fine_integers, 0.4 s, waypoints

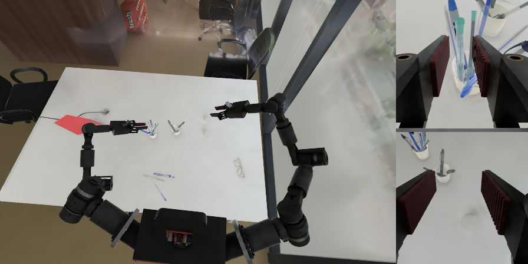R 609 -88 362, 31 68 -67, 91 -43 -1, 47. L 601 377 121, 45 -74 -50, -82 -57 10, 23. Camera -91 -42 1367, 48 3 -88, 10 -99 2
60931,-8840,36198,-21333,-13470,-9406,4714,60081,37669,12091,21016,-10227,11388,2344

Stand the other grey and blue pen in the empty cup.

61128,-8951,36367,-21363,-13468,-9376,4914,59716,38570,14947,21016,-10227,11388,2534
